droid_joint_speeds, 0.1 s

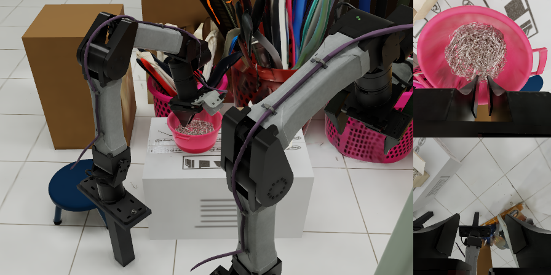R joints -11 85 110 -87 -5 -10, 274 -261 307, 49 0 -87, 2 -100 1, 87. L joints 7 95 68 -61 15 89, 295 246 73, 6 -26 -96, -99 -14 -3, 14. Camera -389 -486 806, 57 54 -62, 69 -72 0

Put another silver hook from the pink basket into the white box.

[0.00, 0.00, 0.00, 0.00, 0.00, 0.00, 0.00, 0.00, 0.03, -0.10, 0.11, 0.02, 0.11, 0.85]
